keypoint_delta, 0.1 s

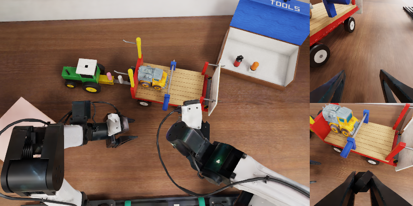R 89 737 233, -14 65 75, 99 2 16, 22. L -73 850 232, 90 41 18, 19 0 -98, 56. Camera 898, 0 93 36, 100 0 0

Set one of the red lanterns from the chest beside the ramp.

R479524508497500498487499500 L500500500501500495499500504
